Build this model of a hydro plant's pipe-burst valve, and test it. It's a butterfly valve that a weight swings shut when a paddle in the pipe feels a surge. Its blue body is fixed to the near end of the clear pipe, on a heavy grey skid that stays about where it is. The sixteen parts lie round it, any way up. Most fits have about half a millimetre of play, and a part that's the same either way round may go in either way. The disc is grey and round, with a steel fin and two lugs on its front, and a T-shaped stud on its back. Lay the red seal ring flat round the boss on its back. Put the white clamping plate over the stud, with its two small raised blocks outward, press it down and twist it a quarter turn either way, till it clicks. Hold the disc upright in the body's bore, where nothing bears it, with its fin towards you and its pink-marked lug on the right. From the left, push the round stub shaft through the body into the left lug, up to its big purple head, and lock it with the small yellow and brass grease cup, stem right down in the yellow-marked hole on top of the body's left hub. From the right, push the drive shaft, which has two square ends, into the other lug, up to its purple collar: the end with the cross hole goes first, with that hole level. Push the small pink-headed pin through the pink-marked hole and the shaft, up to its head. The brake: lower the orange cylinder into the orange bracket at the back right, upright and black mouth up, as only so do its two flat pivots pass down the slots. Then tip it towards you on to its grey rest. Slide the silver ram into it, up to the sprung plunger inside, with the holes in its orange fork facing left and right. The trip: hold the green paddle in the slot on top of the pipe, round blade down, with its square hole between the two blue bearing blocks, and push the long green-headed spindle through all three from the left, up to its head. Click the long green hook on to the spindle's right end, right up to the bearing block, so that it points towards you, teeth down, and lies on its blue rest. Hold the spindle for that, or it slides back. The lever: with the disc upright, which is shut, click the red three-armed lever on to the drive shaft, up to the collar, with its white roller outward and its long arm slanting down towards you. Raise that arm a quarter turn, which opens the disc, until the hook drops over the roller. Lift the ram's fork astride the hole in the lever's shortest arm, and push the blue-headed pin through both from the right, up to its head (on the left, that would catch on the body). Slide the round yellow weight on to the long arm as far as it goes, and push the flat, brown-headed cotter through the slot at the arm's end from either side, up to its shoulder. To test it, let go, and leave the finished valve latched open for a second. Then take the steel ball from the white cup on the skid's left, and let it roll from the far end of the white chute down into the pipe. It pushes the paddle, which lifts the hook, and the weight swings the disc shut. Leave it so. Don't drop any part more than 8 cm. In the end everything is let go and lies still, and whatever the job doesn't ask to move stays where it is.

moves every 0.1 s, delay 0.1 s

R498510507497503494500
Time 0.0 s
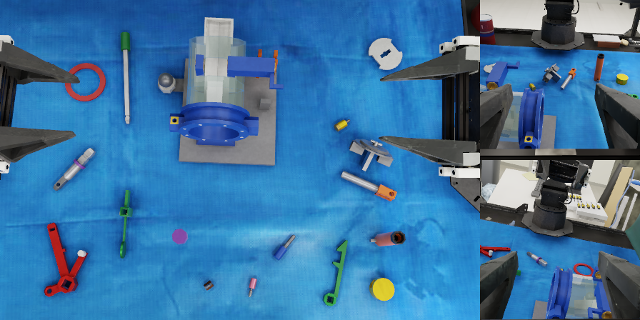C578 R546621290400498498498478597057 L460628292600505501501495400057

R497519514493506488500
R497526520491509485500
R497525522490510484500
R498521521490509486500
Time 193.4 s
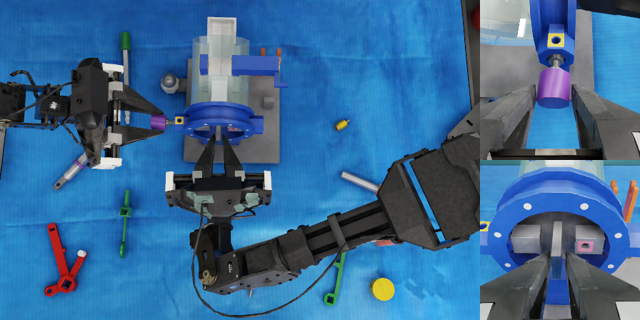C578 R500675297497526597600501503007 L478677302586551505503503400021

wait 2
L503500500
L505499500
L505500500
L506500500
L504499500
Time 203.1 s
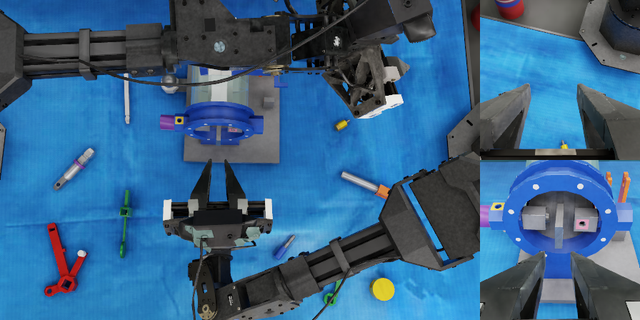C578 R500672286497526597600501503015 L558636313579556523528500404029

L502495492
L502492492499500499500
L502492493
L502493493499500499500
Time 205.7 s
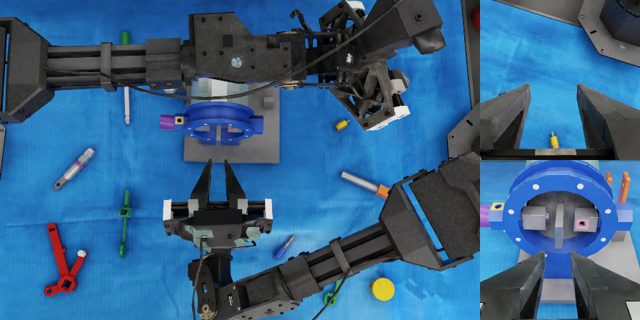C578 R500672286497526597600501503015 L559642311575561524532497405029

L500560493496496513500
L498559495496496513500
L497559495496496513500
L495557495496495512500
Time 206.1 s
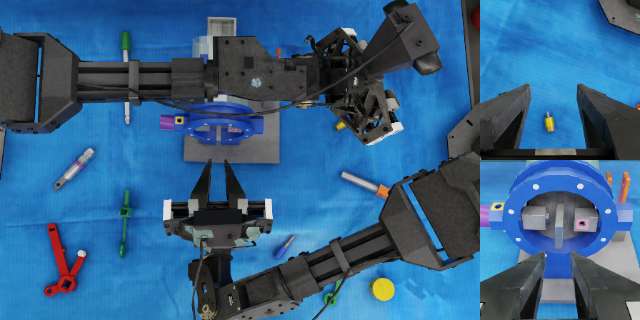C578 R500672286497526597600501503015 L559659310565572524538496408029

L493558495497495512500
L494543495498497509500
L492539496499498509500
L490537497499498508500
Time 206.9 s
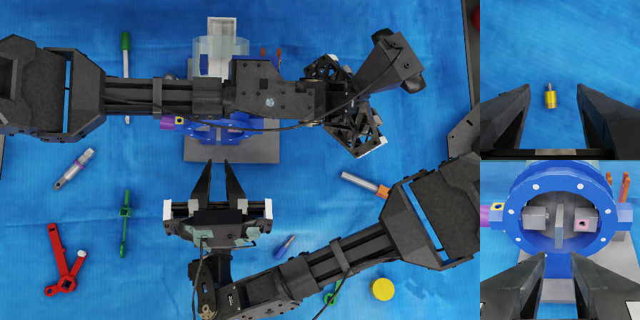C578 R500672286497526597600501503015 L556677309552582525547497412029

L491529498499499506500
L491530498500499507500
L491530498500499507500
L490529498500499507500
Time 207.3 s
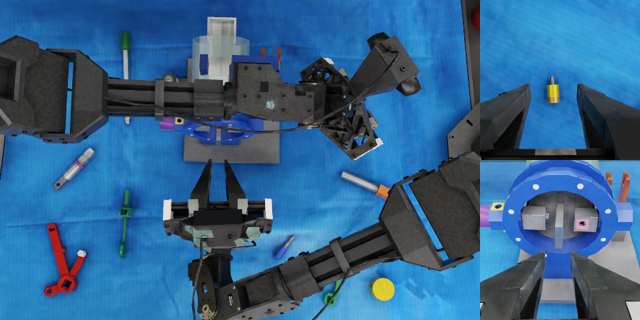C578 R500672286497526597600501503015 L555680309550583525548497412029

L491527498499499506500
L491529498500499506500
L492526498500499506500
L493523498500500505500
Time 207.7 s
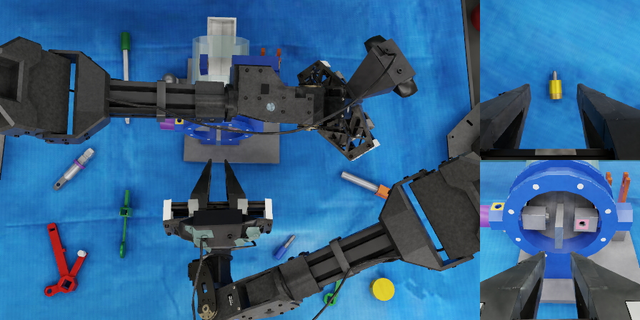C578 R500672286497526597600501503015 L554683309548584525549498413029

L493521498500500505500
L494519497500500504500
L494519497500500504500
L495516497500500504500
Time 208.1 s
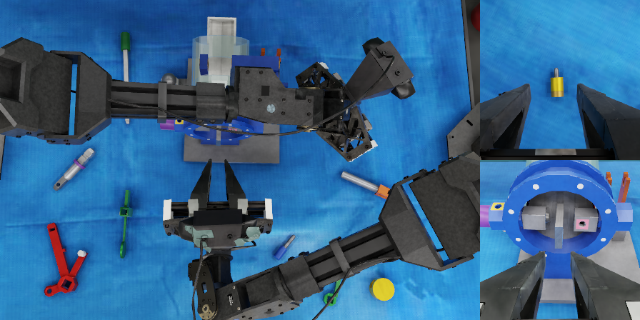C578 R500672286497526597600501503015 L553685309546585525550498413029

L497510498
L499504500
hold
hold
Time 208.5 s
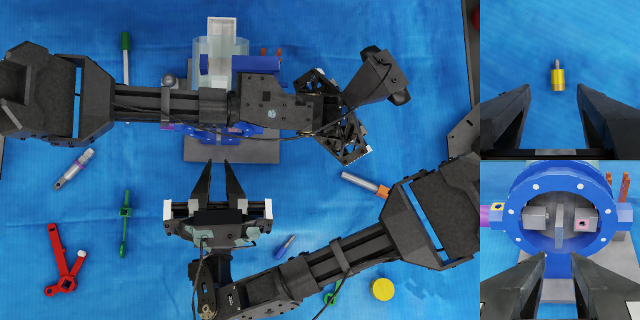C578 R500672286497526597600501503015 L552689309544587525550500413029

hold
L501498501
L501498501
L501498501
L501498500
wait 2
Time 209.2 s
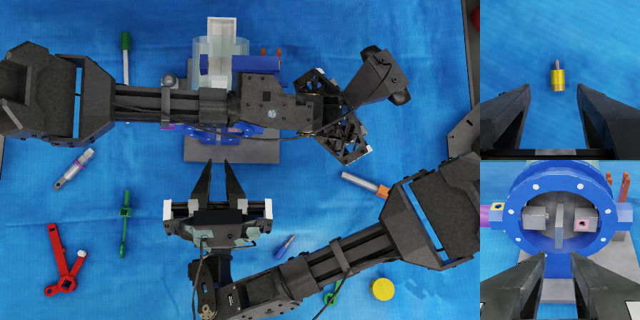C578 R500672286497526597600501503015 L552688309544586525550500413029

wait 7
L497511499500498500500
L495520495500496500500
L494524494500496500500
L496517493
L499517495
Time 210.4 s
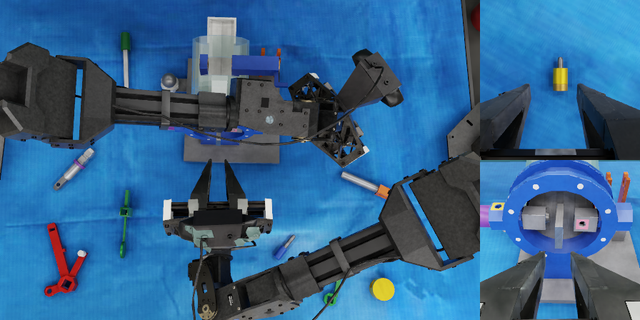C578 R500672286497526597600501503015 L551693309544586527554499416029

L501515498
L502515500
L505510500
L504506501
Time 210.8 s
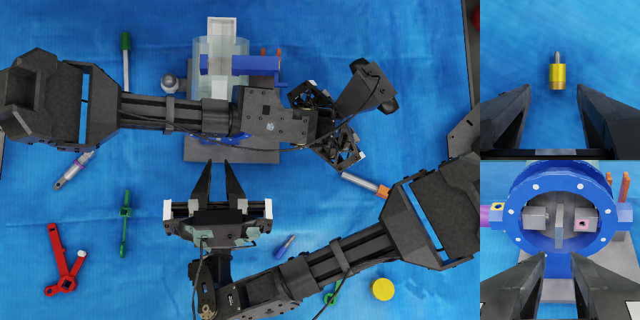C578 R500672286497526597600501503015 L551698308543586527554500416029

L504506502
L504507501
L503506501
L503504502
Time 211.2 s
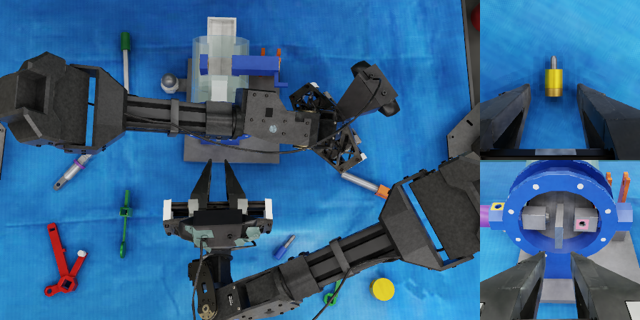C578 R500672286497526597600501503015 L552700308543586527553500416029

L503504502
L501505502
L500504503
L499504503
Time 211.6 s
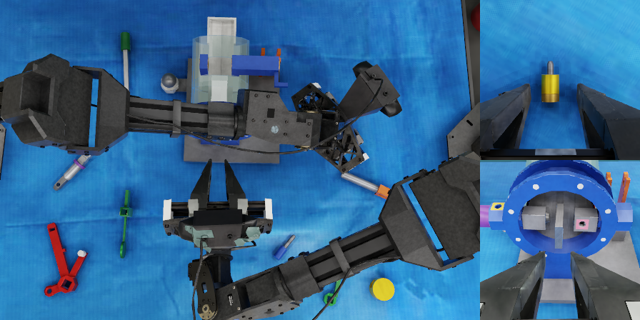C578 R500672286497526597600501503015 L554700308544586527553499415029

L499504503
L499504503
L499504503
L499504502
L499503502
L498503502
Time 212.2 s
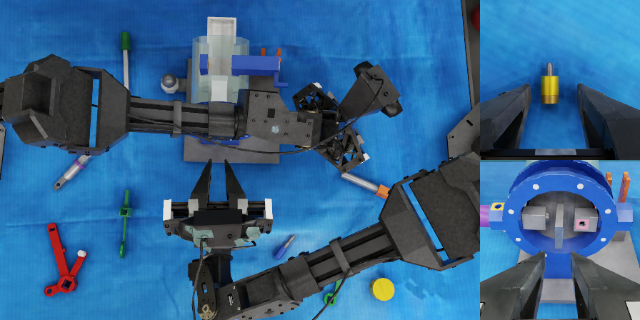C578 R500672286497526597600501503015 L554700308544586527553499415029

L498503502
L498503502
L498503502
L498503502
L498503502
L498503502
L498503502
L499503502
L499503502
L498503502
L498503501
L498503502
L499503501
L499503502
L499502502
L498503501
L498503502
L498503502
L499503501
L499503502
L498503502
L498502502
L498501502
L498501501500499501472
L499501501500499501472
L500501498500499501484
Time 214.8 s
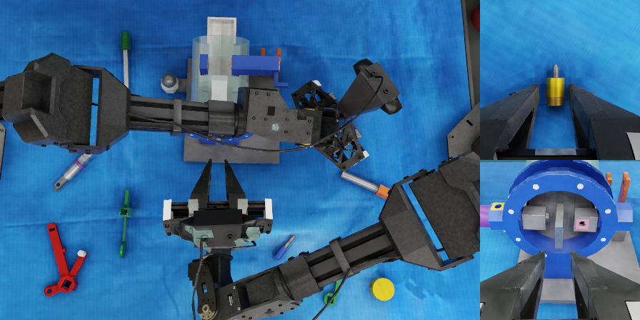C578 R500672286497526597600501503015 L554700309543586527554500416014

L500502495500500501489
L500501495500501500489
L500501494500501500489
L500501495
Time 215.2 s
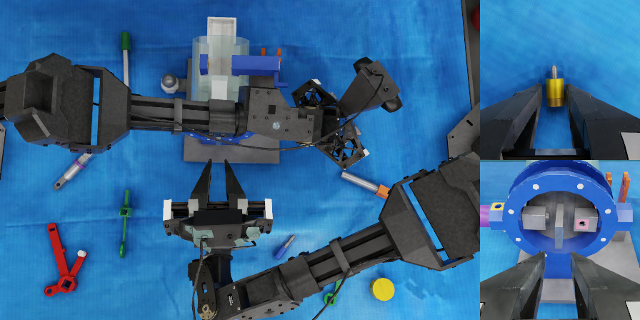C578 R500672286497526597600501503015 L554700310543586527554500416012

L500501496
L500501496
L500501495
L499502495
L500501495
L500500495
L500501495
L500500496
L500501495
L500501495
L499501496
L499501495
L500501496
L500500495
L500501496
L500501495
L500487495
L500473495
L501461482495496497490
L505450472490491492490
L508443465486489489490
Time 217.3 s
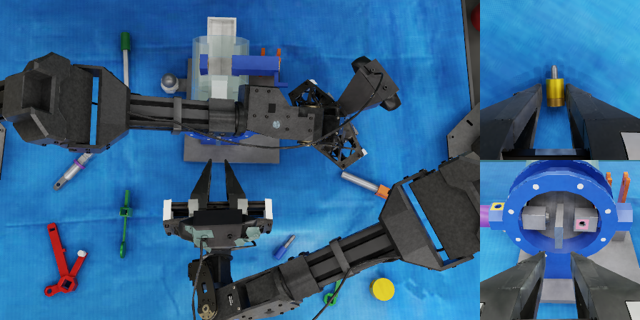C578 R500672286497526597600501503015 L552699309539588526558498419012

L506444460484490488490
L502450463482491490490
L500451467481492490490
L498452472481492490490
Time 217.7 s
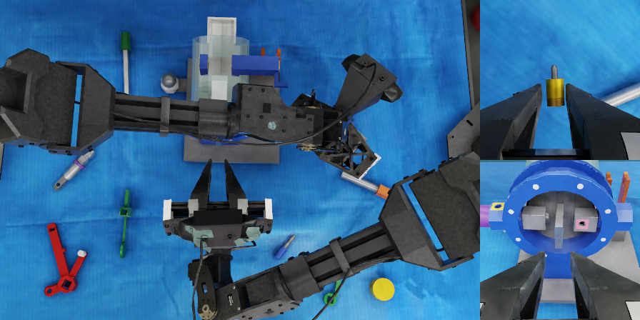C578 R500672286497526597600501503015 L551689298543589515569478431012

L497452474481492490490
L495453478480491491490
L493453481480491492490
L491454485480491492490
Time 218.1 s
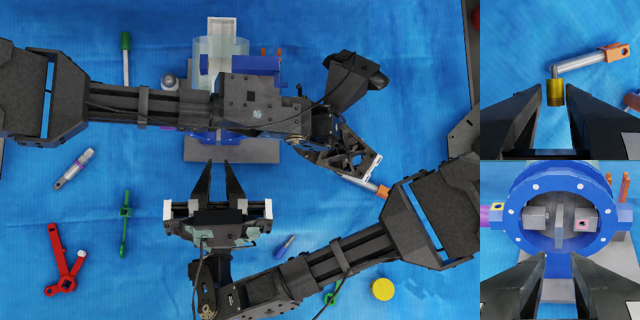C578 R500672286497526597600501503015 L549681290548588499574459446012

L490454488480491491490
L489455490480490491490
L488456491481489492490
L485456492481489492490
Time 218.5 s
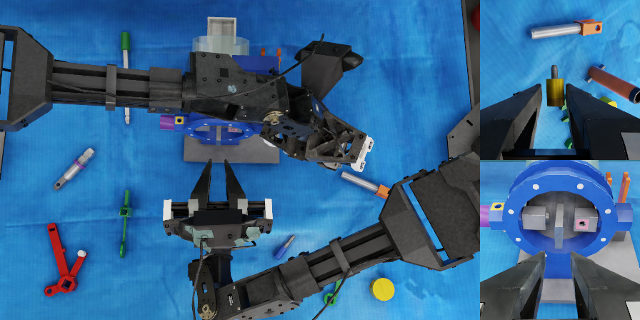C578 R500672286497526597600501503015 L544673287553583485577445467012

L484457492481489492490
L482458494481488492490
L479460497482488493490
L476462499482487493490
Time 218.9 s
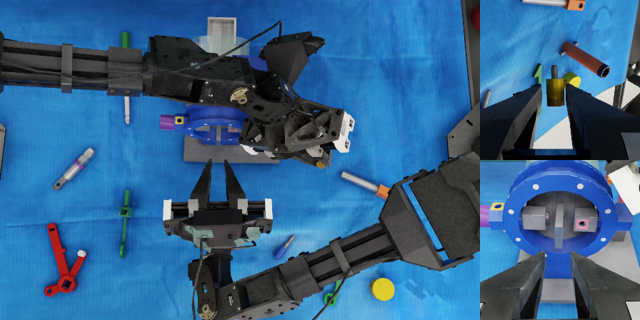C578 R500672286497526597600501503015 L537664285560576475577437493012

L474463499483487493490
L471467500483486493490
L468471500483486493490
L464476502484485494490
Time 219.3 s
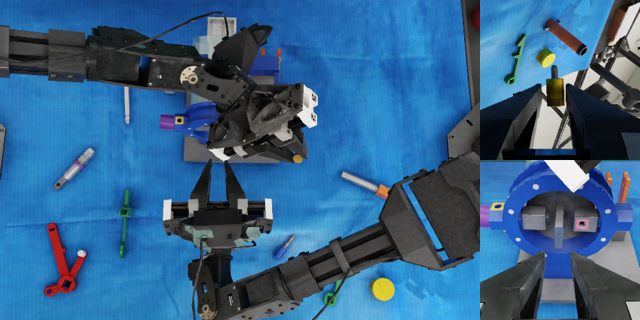C578 R500672286497526597600501503015 L527657285568567471573434520012

L462480503485485495490
L475484502490490497490
L474489502490490497490
L468491503489487497490
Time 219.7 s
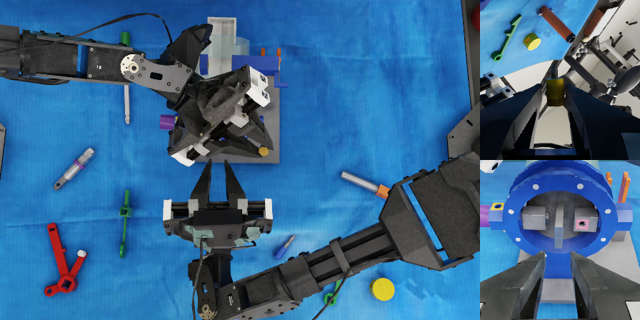C578 R500672286497526597600501503015 L515653286575560472566437541012

L475492502491490498490
L476494503490489498490
L472497505488487498490
L470499507486484499490
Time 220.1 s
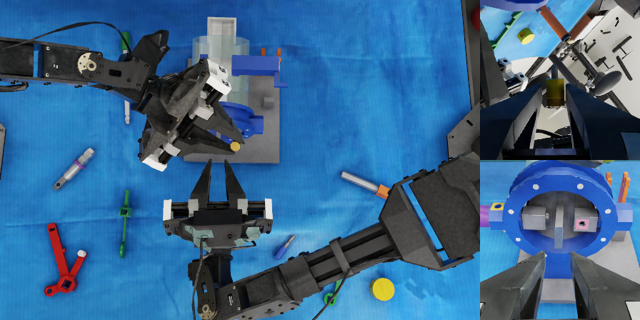C578 R500672286497526597600501503015 L507652288579556476559441555012

L471500508485483499490
L475501509485484499490
L477503510485484500490
L480505510484484501490
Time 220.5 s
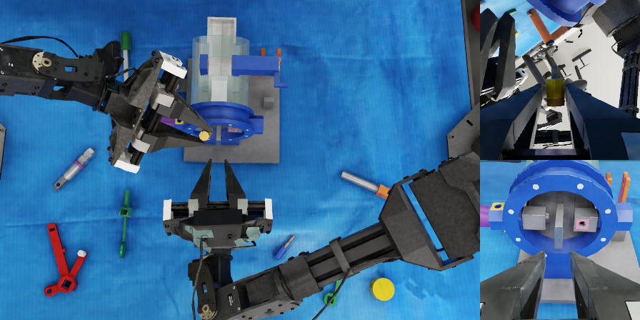C578 R500672286497526597600501503015 L495653291584552484543453577012

L481505510484484501490
L484506510484484500490
L485508510484484501490
L488510509483484501490
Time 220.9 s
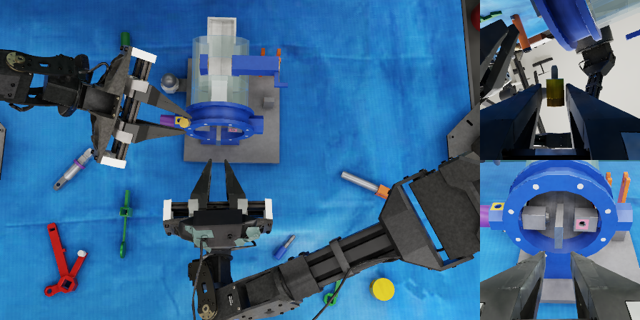C578 R500672286497526597600501503015 L488656296586551492526469591012

L490512510484484501490
L493513510484485501490
L496513509485487501490
L499511506488490500490
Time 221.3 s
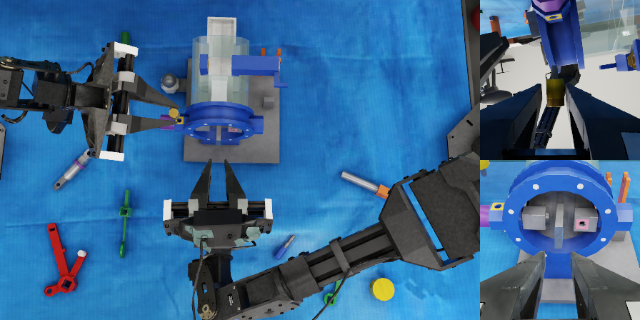C578 R500672286497526597600501503015 L485659300586551499508487599012

L501512503492494500490
L502511500495497500490
L502510499497499500490
L502510499497499500490
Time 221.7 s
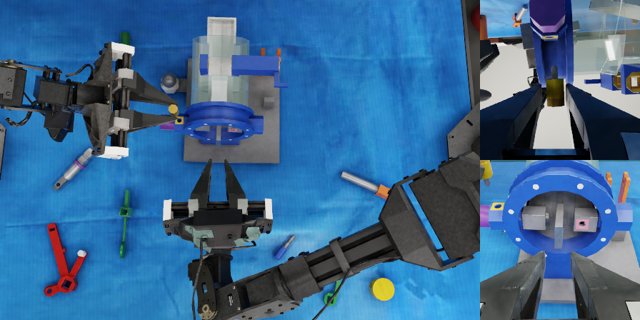C578 R500672286497526597600501503015 L484663301586551502501495600012

L502507498
L502507498
L502507498
L502506497
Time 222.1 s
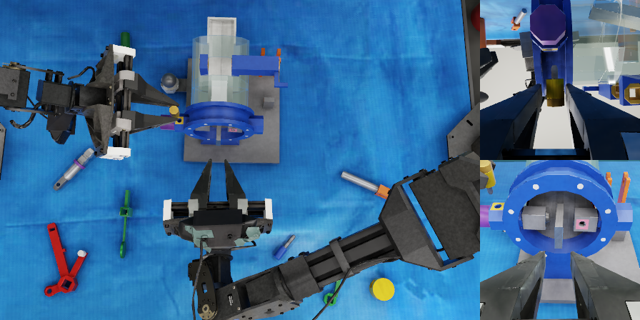C578 R500672286497526597600501503015 L484665302586551502500496600012

L502503498
L502502498
L502502498
L502502497
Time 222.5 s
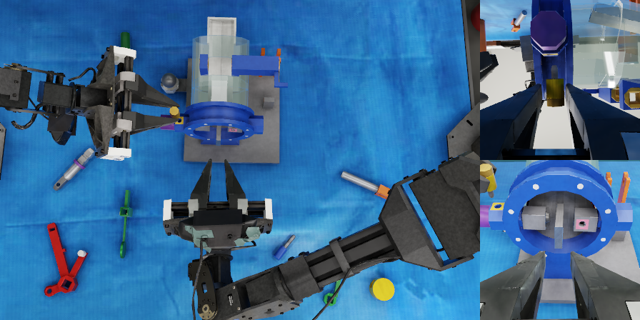C578 R500672286497526597600501503015 L484666302586551502500497600012

L501501498
hold
hold
hold
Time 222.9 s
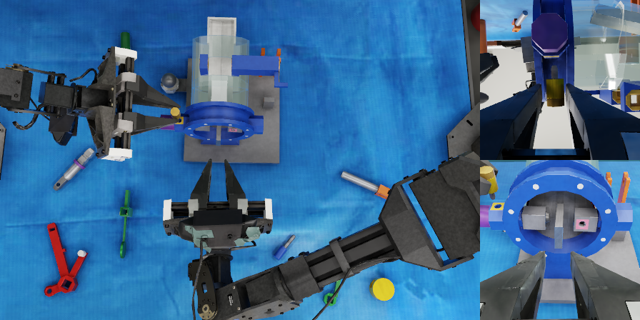C578 R500672286497526597600501503015 L485666302586551502500497600012

L502501498500500499490
L503502498499500497490
L503503497
L501504497
L500503497
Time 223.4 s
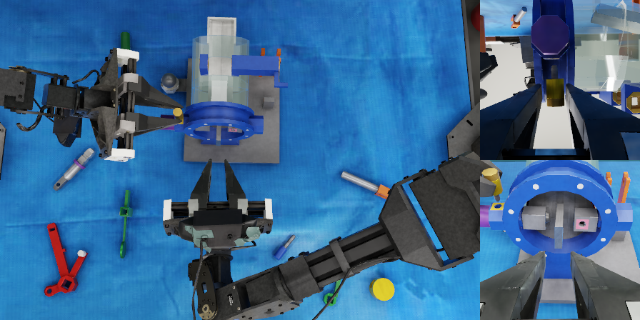C578 R500672286497526597600501503015 L486666302587549502499498600012

L499502497
L499501498
L499501498
L500501498
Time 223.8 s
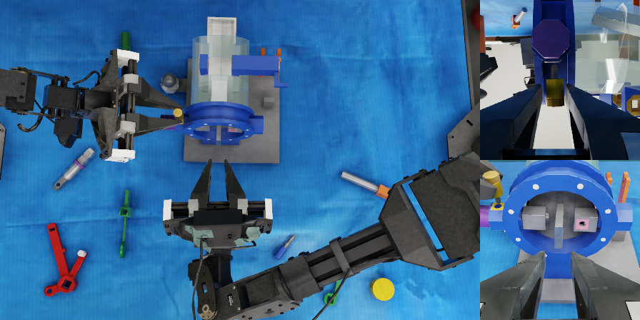C578 R500672286497526597600501503015 L486667301587549502499498600012

L500501498
L500500498
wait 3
L499502500
L499503500
L500503500501500499490
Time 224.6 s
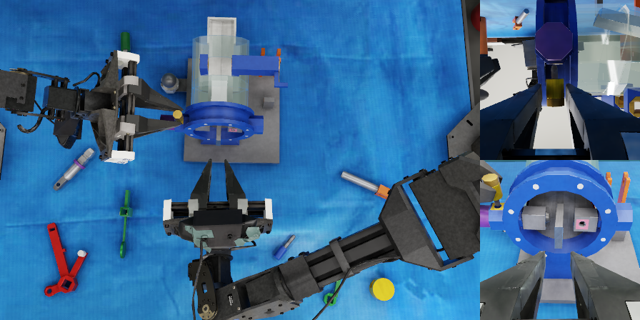C578 R500672286497526597600501503015 L485668301587549501500498600012

L500504500
hold
hold
hold
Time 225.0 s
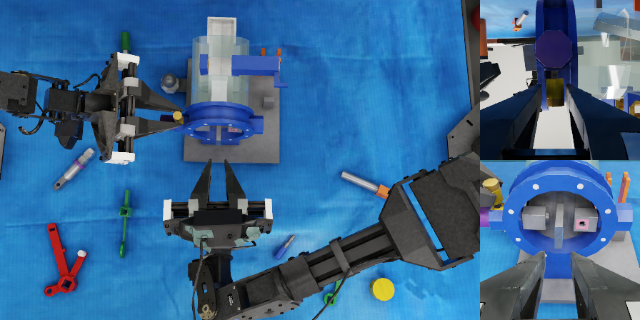C578 R500672286497526597600501503015 L485669301587549502500497600012

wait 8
L500501500
L500502500
L500504500
L500504500
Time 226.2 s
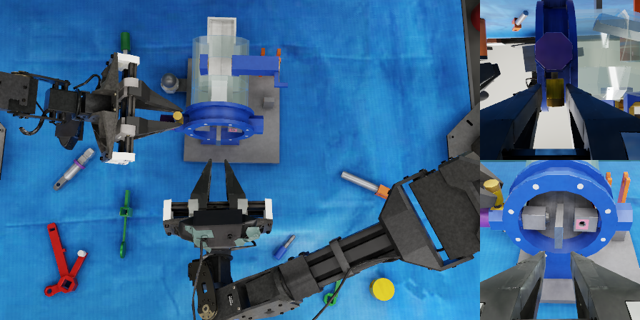C578 R500672286497526597600501503015 L485669301588548502500497600012

L500504500
L500504500
L500503500
hold
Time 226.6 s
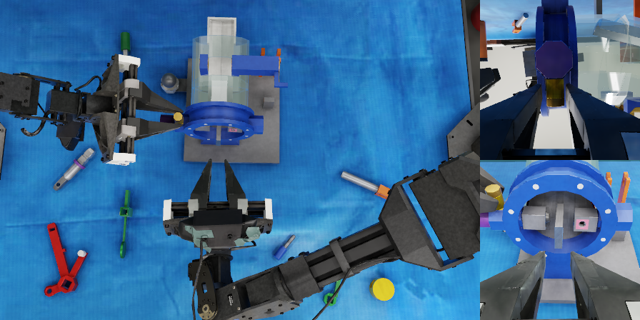C578 R500672286497526597600501503015 L485670301588548502500497600012

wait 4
L500502500
L500501500
L499500500
L499500500500501500514
L499500500500501500508
L500499500500500500505
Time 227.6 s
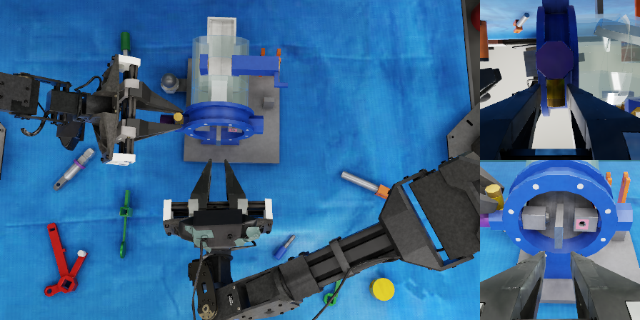C578 R500672286497526597600501503015 L485670301588548501501497600017

hold
hold
hold
hold
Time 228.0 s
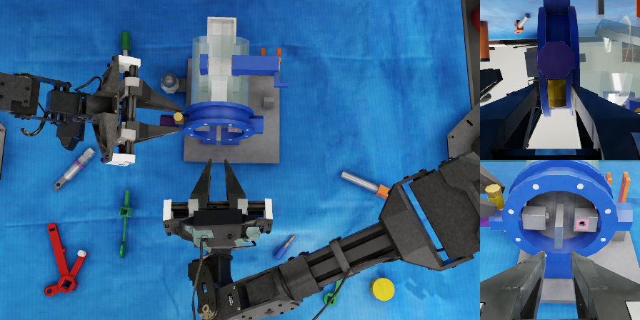C578 R500672286497526597600501503015 L485670301588548501501497600020

hold
L490493501
L479488500
L472486501498496504514
L470489504495492509514
L471497503493489513509
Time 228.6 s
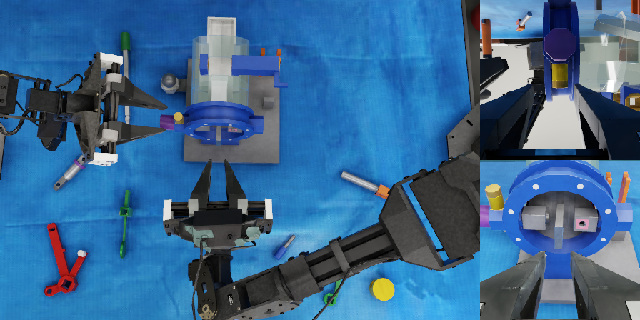C578 R500672286497526597600501503015 L478667300586551502498500600028

L474501500494489514500
L477506497495489514500
L479507496495489513500
L480508494495488513500
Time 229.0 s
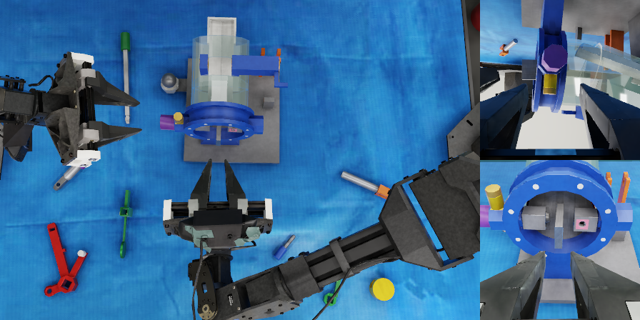C578 R500672286497526597600501503015 L469668300575565509483507598033

L480508492496487514500
L479509489497487515500
L477509488497487515500
L474510485497486514500
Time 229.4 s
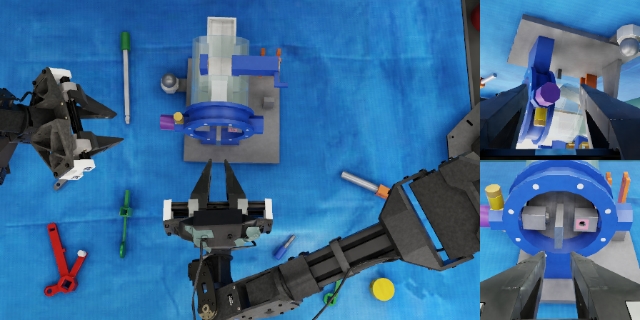C578 R500672286497526597600501503015 L460672297560579515465509593033

L471511483498485513500
L470513481498485511500
L470516482499485510500
L479513488500489508500
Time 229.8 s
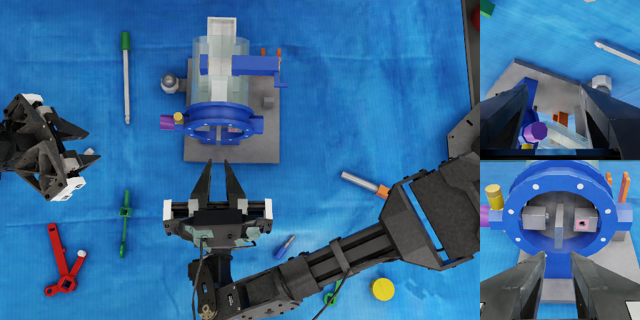C578 R500672286497526597600501503015 L450677290544587520446508584033

L480514492501490508500
L480514493501489508500
L480514492501490508500
L486510495501494505500
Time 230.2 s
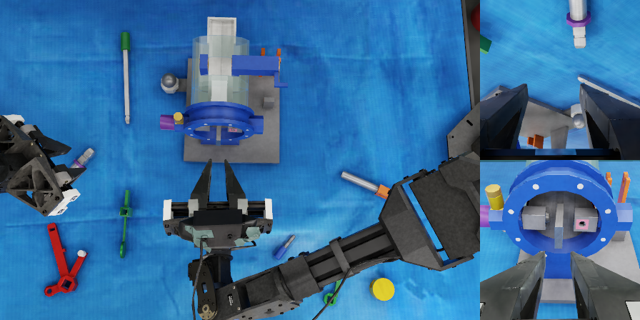C578 R500672286497526597600501503015 L444681287535591524435504576033

L489508497500495505500
L489508497500494505500
L489508497500494505500
L491507497501496504500
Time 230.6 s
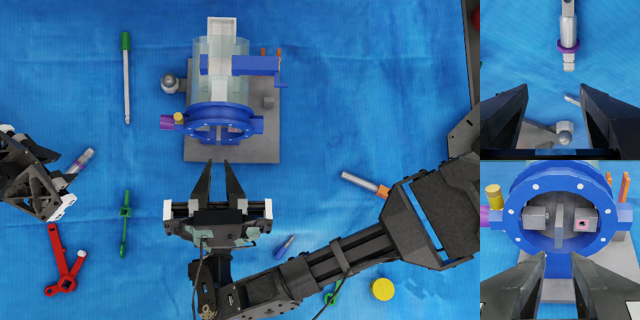C578 R500672286497526597600501503015 L439684284527593526429501570033

L492506497501496503500
L492506497501496503500
L492506498501496504500
L493505499501497504500
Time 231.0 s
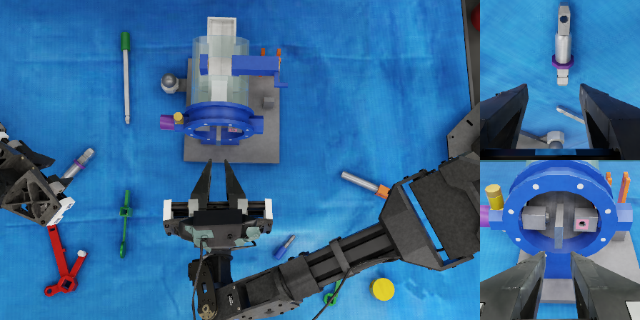C578 R500672286497526597600501503015 L437686283522594527426499567033

L496503500
hold
hold
hold
